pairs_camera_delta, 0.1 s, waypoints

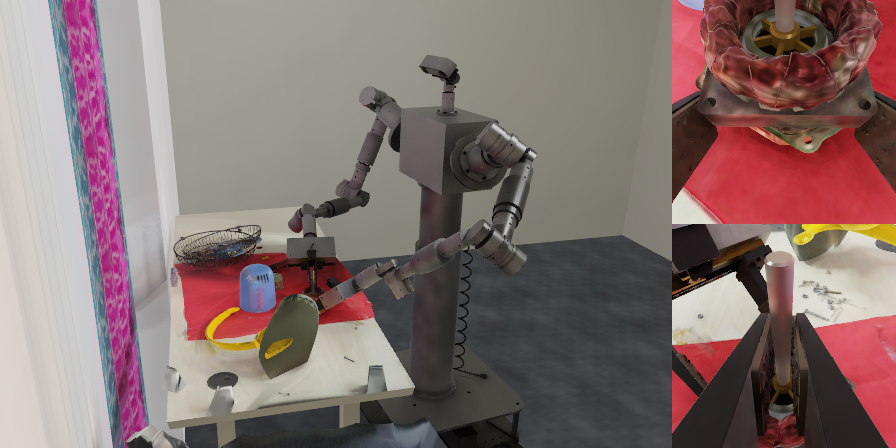R -68 175 1803, 8 74 -67, -100 3 -8, 8. L -38 236 1799, -59 43 68, 64 -26 72, 71. Camera 876, 0 -94 -34

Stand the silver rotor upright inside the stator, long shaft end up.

R: position x=-1 y=+1 z=+1 rotation rx=+0.1 ry=+0.1 rz=+0.2 grip=-8 | L: position x=+3 y=+1 z=+1 rotation rx=+0.1 ry=+0.3 rz=+0.1 grip=-40
